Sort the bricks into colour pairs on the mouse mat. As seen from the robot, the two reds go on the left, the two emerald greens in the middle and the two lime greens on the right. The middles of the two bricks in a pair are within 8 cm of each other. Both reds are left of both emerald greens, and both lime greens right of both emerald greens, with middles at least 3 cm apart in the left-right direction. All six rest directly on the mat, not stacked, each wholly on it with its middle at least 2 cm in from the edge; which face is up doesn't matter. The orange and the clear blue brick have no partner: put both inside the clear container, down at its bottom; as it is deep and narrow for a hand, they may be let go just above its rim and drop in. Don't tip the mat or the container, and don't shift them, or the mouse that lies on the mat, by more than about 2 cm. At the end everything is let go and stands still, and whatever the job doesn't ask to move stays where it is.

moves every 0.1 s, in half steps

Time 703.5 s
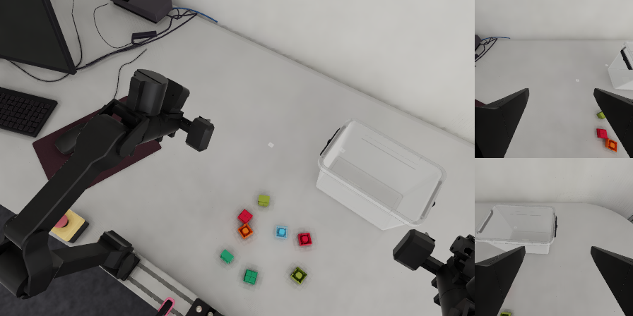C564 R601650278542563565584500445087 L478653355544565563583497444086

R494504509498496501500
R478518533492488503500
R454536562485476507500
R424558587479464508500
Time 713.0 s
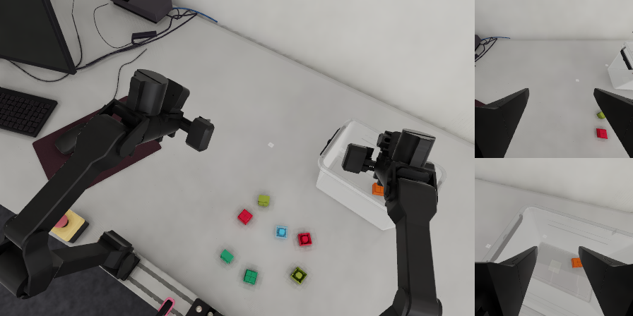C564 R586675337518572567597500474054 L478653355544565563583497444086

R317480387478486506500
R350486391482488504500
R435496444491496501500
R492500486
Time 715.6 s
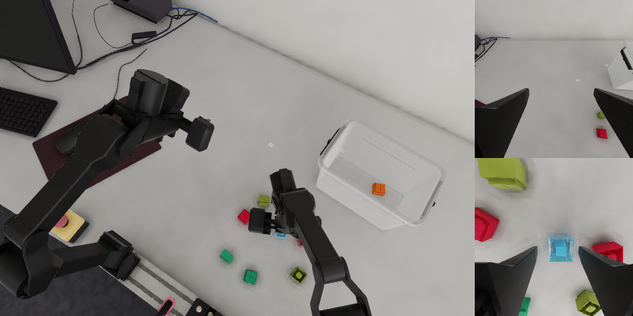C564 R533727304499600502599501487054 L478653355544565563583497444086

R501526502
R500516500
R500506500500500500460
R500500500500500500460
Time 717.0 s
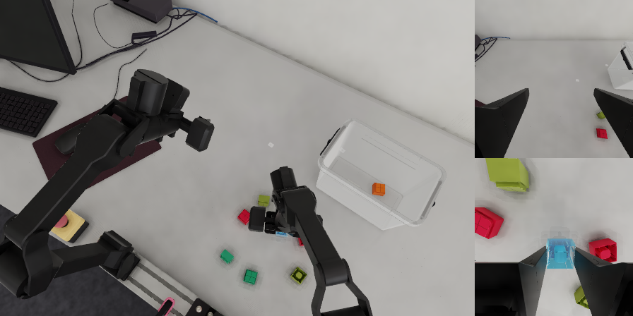C564 R533722304499600501599501487027 L478653355544565563583497444086

R500470500
R500480500
R500492500
hold
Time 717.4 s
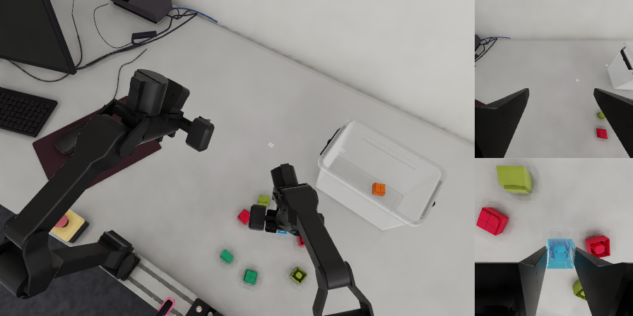C564 R533719304499600501599501487027 L478653355544565563583497444086

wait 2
R514476519512502500490
R553418559539504499490
R602342592570506495490
R637290592585510485490
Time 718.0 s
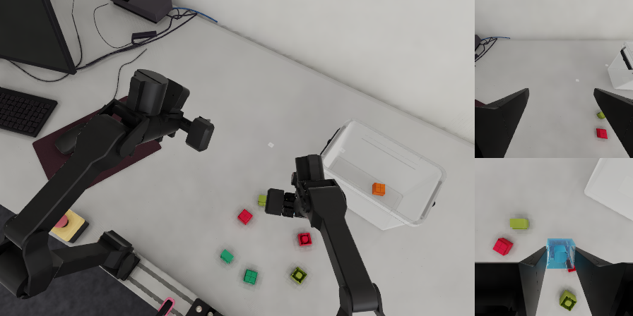C564 R547698316502594533599504484027 L478653355544565563583497444086

R637286561579512479490
R596348525553510483490
R542432507524504492490
R507488500
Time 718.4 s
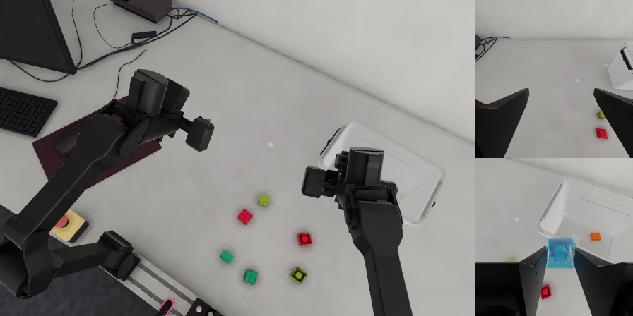C564 R563673322513578561598500480027 L478653355544565563583497444086

hold
hold
hold
R531504528504504500490
R607514585515510498490
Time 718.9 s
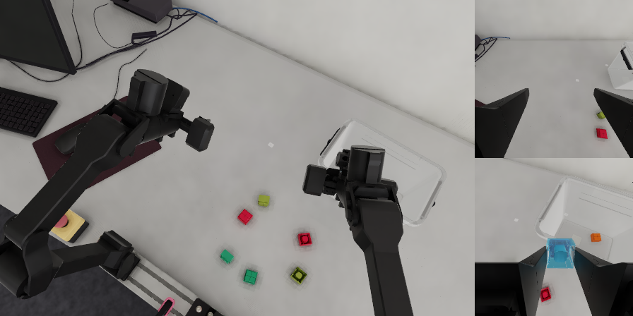C564 R567674326514577562598501478027 L478653355544565563583497444086

R678524616522514494490
R667522592519510493490
R581512539510504496490
R515502509
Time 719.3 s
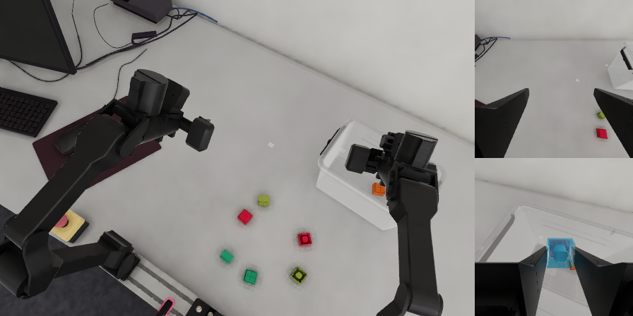C564 R593679340520571568596500472027 L478653355544565563583497444086

R494500501
hold
hold
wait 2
R500498500500500500528
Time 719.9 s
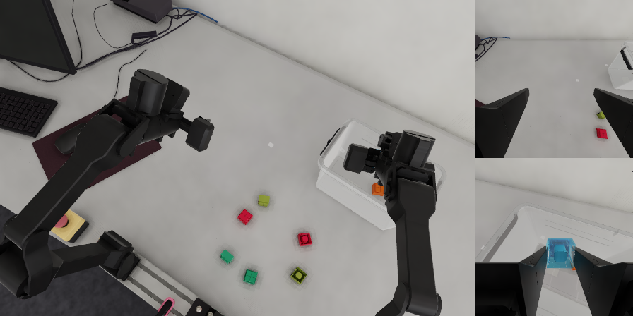C564 R592679340520570568596500472030 L478653355544565563583497444086

R500498500500500500528
R500498500500500500521
hold
R502490499
